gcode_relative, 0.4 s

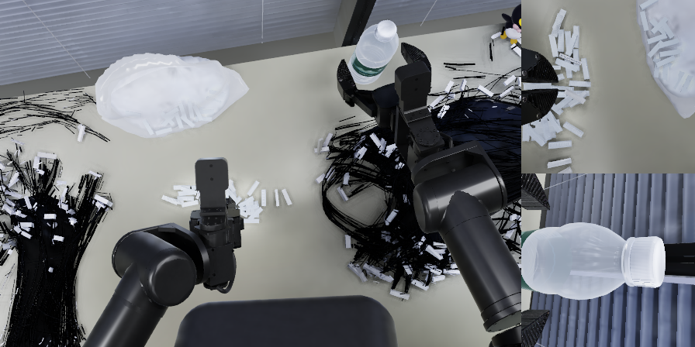R 522 -246 93, 88 13 -45, 15 -99 0, 105. L 288 61 42, 39 -3 -92, -10 -100 -1, 7. Camera 142 5 1207, 16 -2 -99, -14 -99 0

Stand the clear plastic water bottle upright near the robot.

T1 G91 G1 X0.9 Y0.3 Z0.0 A0.2 B0.2 C-0.2 S43.6
T2 G91 G1 X10.9 Y2.9 Z-9.9 A-0.3 B-1.9 C3.9 S3.8
